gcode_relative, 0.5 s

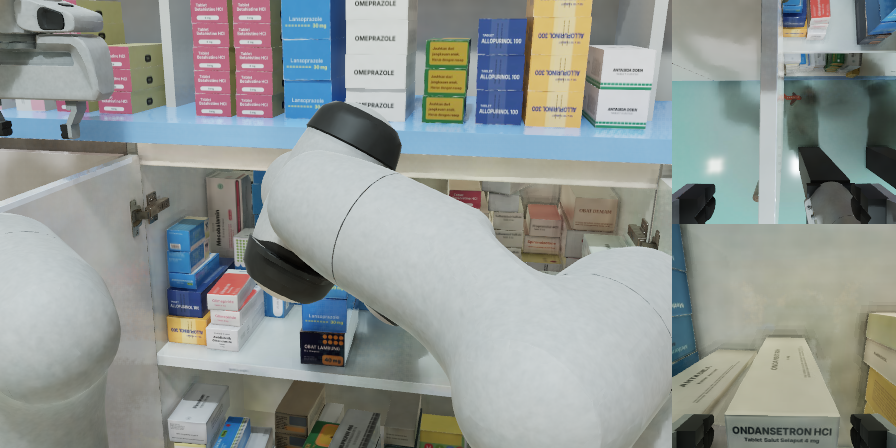R 768 30 207, 97 8 -24, 9 -100 0, 77. L 266 386 436, -1 0 -100, 0 -100 0, 78. Camera -450 -141 563, 93 20 -29, 21 -98 0

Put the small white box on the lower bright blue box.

T1 G91 G1 X19.6 Y1.6 Z-0.4 A-0.2 B0.1 C0.2 S69.1
